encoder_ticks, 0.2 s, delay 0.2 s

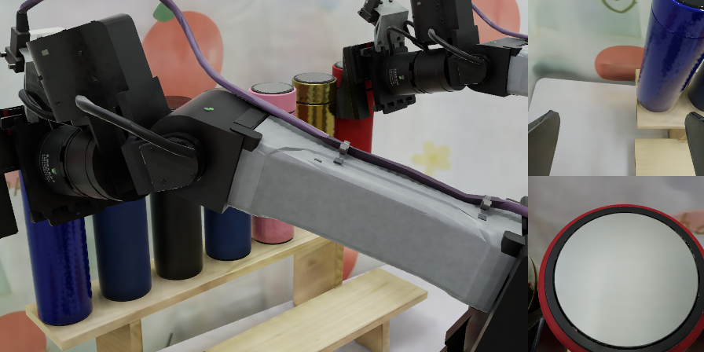R joints 8 79 79 -15 3 0, 437 -176 342, 96 9 -26, 10 -99 2, 64. L joints 36 58 75 -34 30 9, 291 346 371, 96 8 -26, 8 -100 1, 84. Camera -326 531 631, 76 -54 -36, -58 -81 0
2139,2942,2942,1882,2079,2043,64,2462,2713,2899,1662,2394,2150,84

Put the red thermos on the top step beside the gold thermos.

2140,2948,2942,1885,2082,2050,23,2462,2713,2899,1662,2394,2150,84
